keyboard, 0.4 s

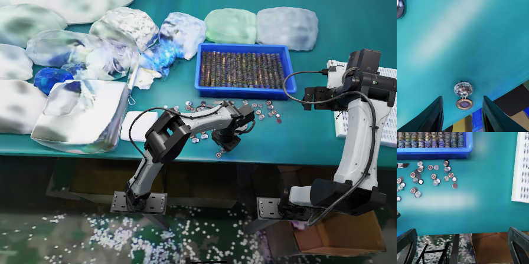R 384 596 436, 4 87 49, 100 -1 -6, 98. L 99 869 409, 0 100 -1, 71 0 -71, 43. Camera 906, -1 88 48, 100 1 0

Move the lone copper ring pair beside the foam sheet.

L> a3 f18 s1 q1 x1
